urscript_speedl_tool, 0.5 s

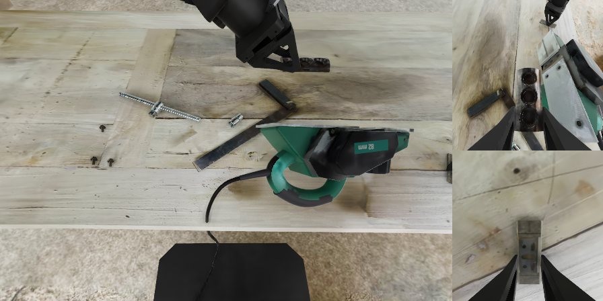R 514 403 183, 8 99 14, 87 0 -49, 26. L 101 201 282, 74 67 1, 1 0 -100, 31. Base. Camera 416, 0 87 50, 100 0 0

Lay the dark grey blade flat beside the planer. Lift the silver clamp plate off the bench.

speedl(in_tool([0.000, 0.000, -0.001, 0.00, 0.00, 0.00]), a=5) # right
rq_move(220) # right
speedl(in_tool([0.004, 0.000, 0.005, -0.01, 0.01, -0.01]), a=5) # left
rq_move(208) # left
set_base([0.000, 0.000, 0.000])
